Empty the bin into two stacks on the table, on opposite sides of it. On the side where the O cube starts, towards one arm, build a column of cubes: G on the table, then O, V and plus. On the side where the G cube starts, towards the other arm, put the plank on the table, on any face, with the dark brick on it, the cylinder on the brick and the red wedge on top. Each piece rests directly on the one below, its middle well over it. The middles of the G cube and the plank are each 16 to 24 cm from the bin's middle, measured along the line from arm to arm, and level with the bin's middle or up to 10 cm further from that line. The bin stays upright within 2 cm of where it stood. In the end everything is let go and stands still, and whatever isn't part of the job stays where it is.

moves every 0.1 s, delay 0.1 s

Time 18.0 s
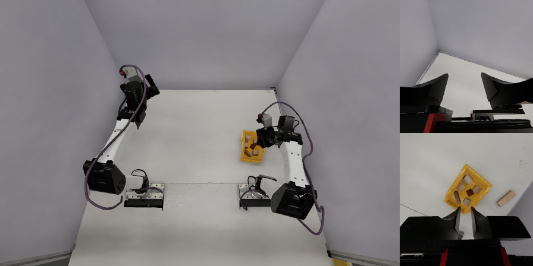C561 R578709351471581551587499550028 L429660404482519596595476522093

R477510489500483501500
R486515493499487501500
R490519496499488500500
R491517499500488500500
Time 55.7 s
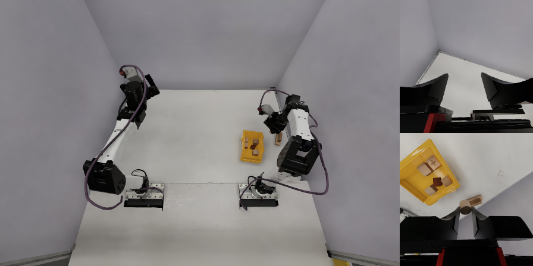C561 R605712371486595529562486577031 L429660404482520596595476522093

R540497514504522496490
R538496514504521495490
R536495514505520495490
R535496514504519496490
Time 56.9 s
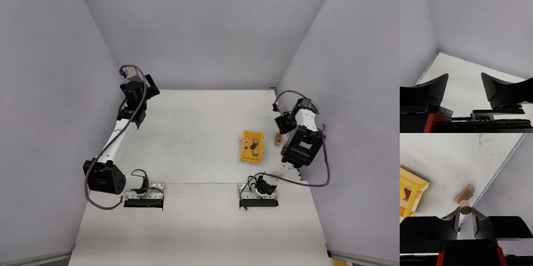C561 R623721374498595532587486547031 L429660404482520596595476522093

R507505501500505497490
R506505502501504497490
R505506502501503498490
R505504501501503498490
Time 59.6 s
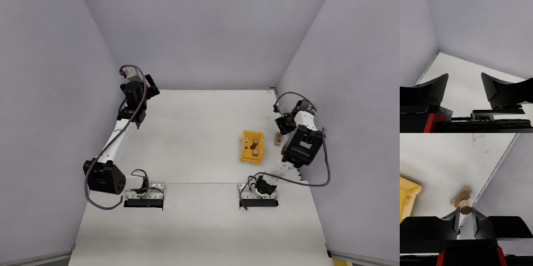C561 R626725375502594534589482543031 L429660404482520596595476522093

R496510497
R496509496499499503490
R496509496499499503490
R495509495499499503490
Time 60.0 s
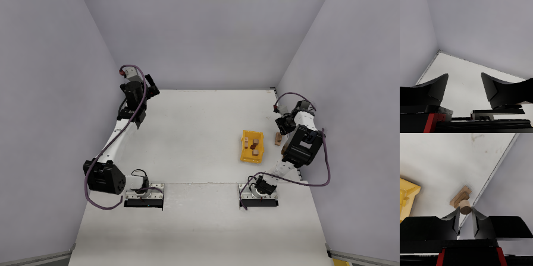C561 R626726375503594535589482543031 L429660404482520596595476522093

R495508496499498503490
R495506498
R498503500
R499502501
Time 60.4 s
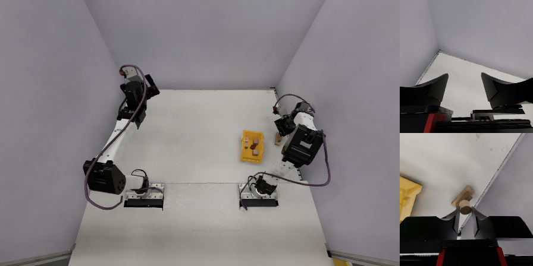C561 R625728374500594533589485543031 L429660404482520596595476522093

R500503500
R500503500
R500503500500500499517
R501502500500500499517
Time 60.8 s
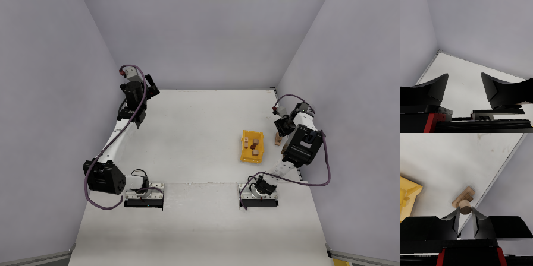C561 R625728374499594534588485544032 L429660404482520596595476522093

R501502500500500499515
hold
hold
hold
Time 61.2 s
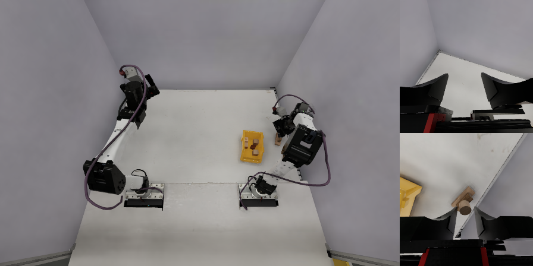C561 R625729374500594534588484544047 L429660404482520596595476522093

hold
R502478499501500499500
R503457498503500497500
R496443495503496497500
R490432495503492495500
R477445489501486494500
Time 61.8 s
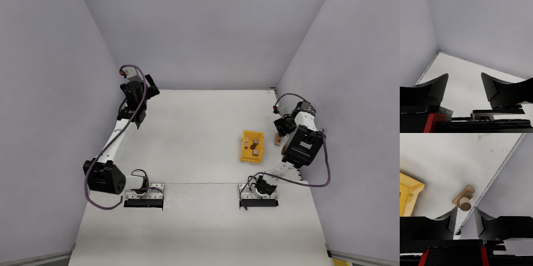C561 R625723374499594534588484545047 L429660404482520596595476522093

R464466483496480494500
R455483481493476494488
R453492480492474493488
R456492481492474493491
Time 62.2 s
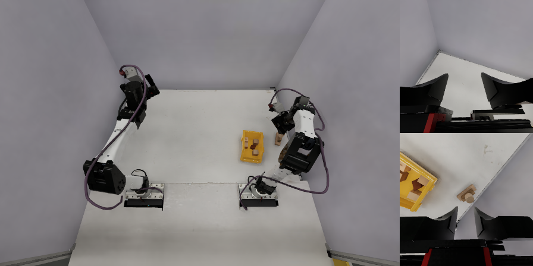C561 R616714372498594533577481560040 L429660404482520596595476522093

R460488483494475492500
R462486485496474492500
R462487484496474492500
R462488483496474492500
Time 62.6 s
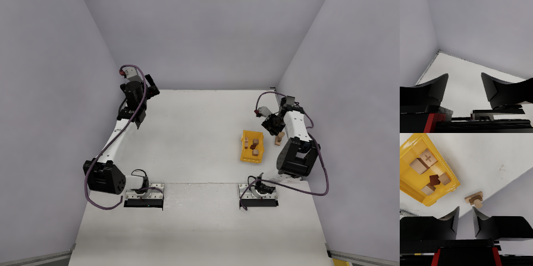C561 R602713369495596527558481579036 L429660404482520596595476522093

R462488483495475492500
R463490483495475492500
R465491483495476492500
R477493485496483493500
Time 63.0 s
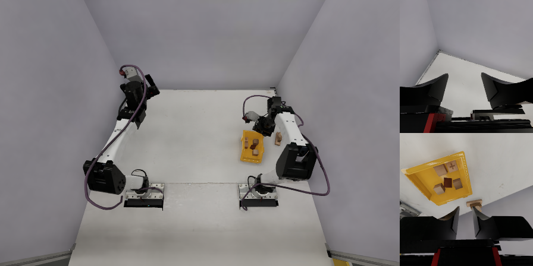C561 R589711367493597522533481592036 L429660404482520596595476522093

R488501489497487494500
R497508492497491495500
R499512494497492495500
R499511499499493496500
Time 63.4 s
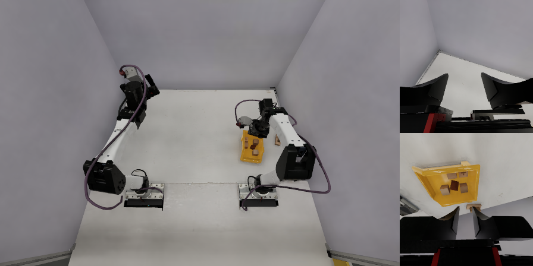C561 R584714364494598517520485597036 L429660404482520596595476522093

R498509503500494497500
R498508503500495497500
R498507502499496497500
R499507500499497497500
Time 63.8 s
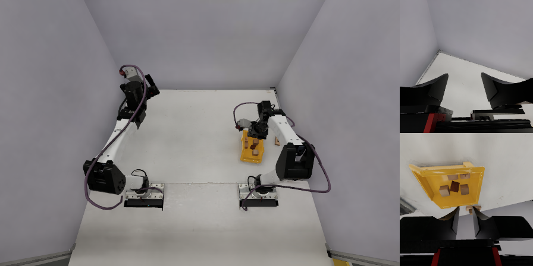C561 R584717364495599516515485598036 L429660404482520596595476522093

R499507500500498498500
R500507499
R500506499500500500500
R500503500
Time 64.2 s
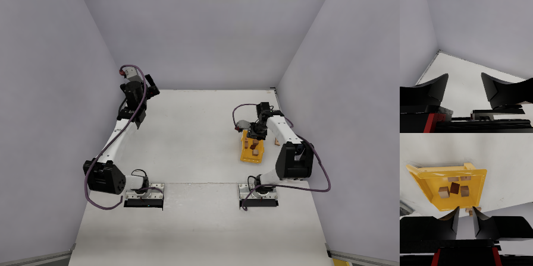C561 R584720365495599516514485598036 L429660404482520596595476522093

hold
R498501499
R498500498
R498500497
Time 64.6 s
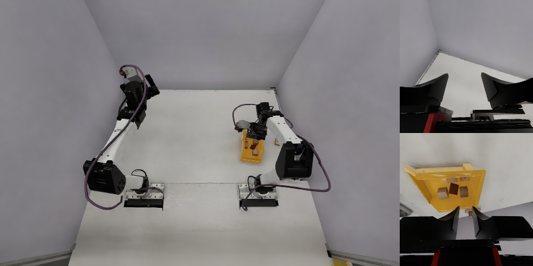C561 R584720365495598517514484598036 L429660404482520596595476522093

R498500497
R499500497
R500500497
R500500497
R500500497
R500500497
R500500498
hold
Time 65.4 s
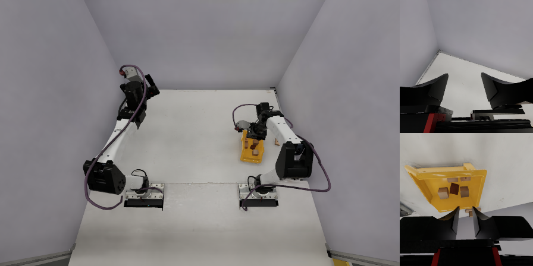C561 R584720365495599516514485598036 L429660404482520596595476522093

hold
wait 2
R501508501
R503517502
R504523504
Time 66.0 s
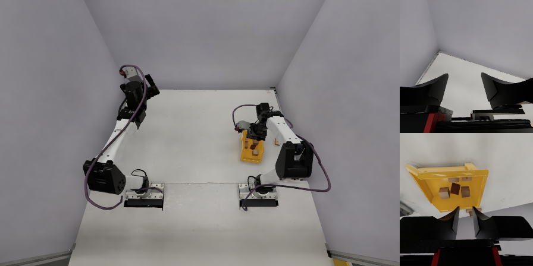C561 R584721364495599515514486598036 L429660404482520596595476522093

R504523508501499499500
R503520512503499499500
R503513513504499499500
R504510513504499499500
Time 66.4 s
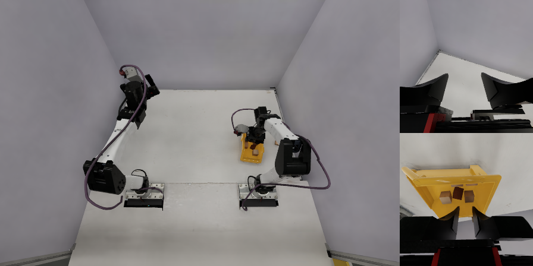C561 R584728363495599512513489598036 L429660404482520596595476522093

R504508513504499499500
R505509511504499499500
R505510509503499499500
R505509509
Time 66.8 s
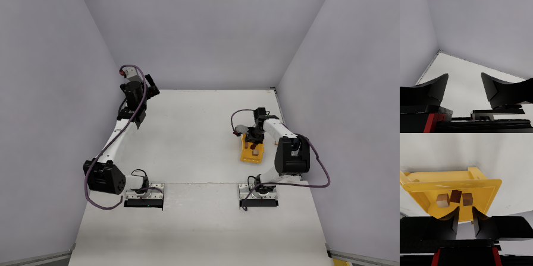C561 R584731364495599513513488598036 L429660404482520596595476522093

R506507510
R506506509
R506504507
R505502506
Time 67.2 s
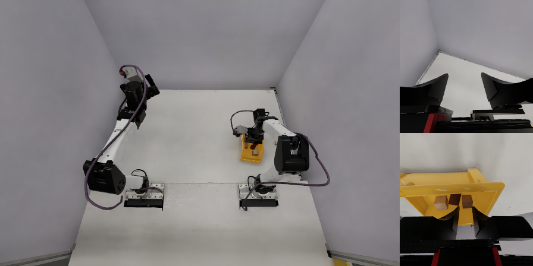C561 R584733365495599513512487598036 L429660404482520596595476522093

R505501506
R505501506
R505501506
R504501505
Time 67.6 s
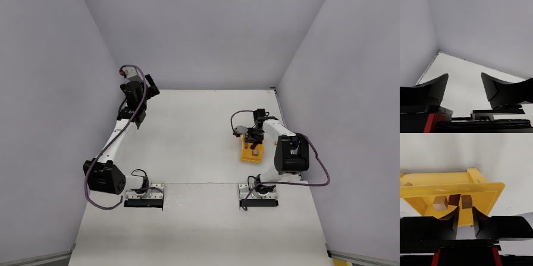C561 R584734365495599514512486598036 L429660404482520596595476522093

R503500504
R502499502
R501499501
hold
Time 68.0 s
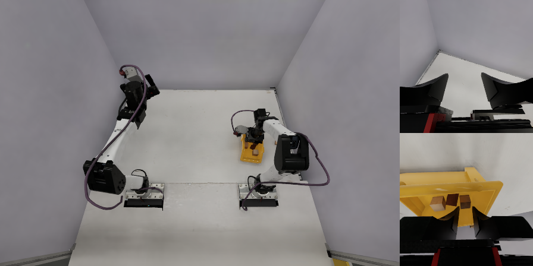C561 R585734366495599515512485598036 L429660404482520596595476522093

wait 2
R500503500
R500506500
R500508500
R500510499
R500510499
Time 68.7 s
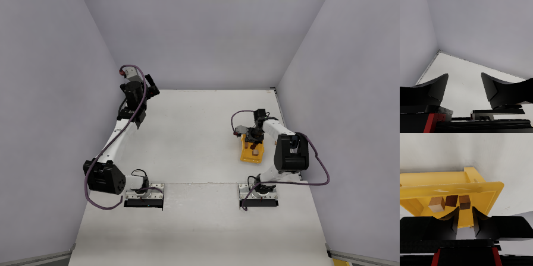C561 R585735366496599516512485598036 L429660404482520596595476522093

R500509500
R500508500
R500506500
R500504500
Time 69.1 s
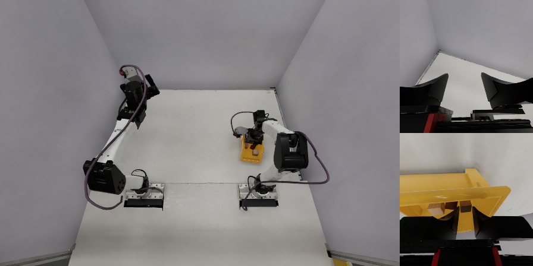C561 R585738366496599515512485598036 L429660404482520596595476522093

R500503500
R500502499
R500502499
R500502498
